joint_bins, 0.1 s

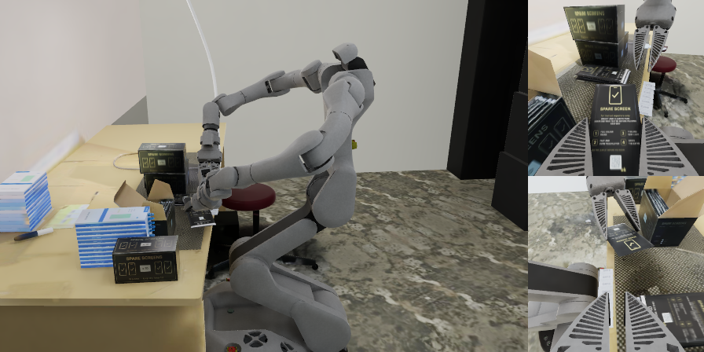R joints -27 -71 -74 -103 36 -17 55, 227 -136 77, 5 64 -77, 100 -8 0, 24. L joints 33 68 80 -103 -48 7 -33, 257 52 66, 24 -78 -58, -96 -28 -3, 84. Base. Camera 148 1792 823, -7 -94 -34, -100 8 0

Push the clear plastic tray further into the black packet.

127 123 128 128 130 132 128 53 129 128 127 122 124 133 140 168 128 128 128
